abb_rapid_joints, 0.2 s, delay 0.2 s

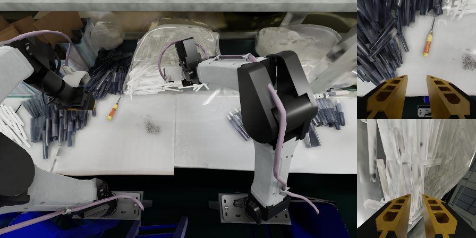R joints 26 122 85 -10 14 -80, 512 -19 78, 70 8 -71, 69 15 70, 19. L joints 22 91 72 -63 4 22, 292 338 130, 16 -1 -99, 0 -100 1, 34. Camera 11 2 573, 48 2 -88, 2 -100 -1
T_ROB_R: MoveAbsJ [26.4,122.0,84.8,-10.0,14.1,-79.7], vmax, fine, tool0;
T_ROB_R: g_MoveTo 18.8;
T_ROB_L: MoveAbsJ [22.0,91.2,72.3,-62.9,4.4,22.3], vmax, fine, tool0;
T_ROB_L: g_MoveTo 33.6;

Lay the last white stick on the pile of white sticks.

T_ROB_R: MoveAbsJ [26.5,121.9,83.8,-11.5,14.4,-79.2], vmax, fine, tool0;
T_ROB_R: g_MoveTo 17.7;
T_ROB_L: g_MoveTo 33.9;
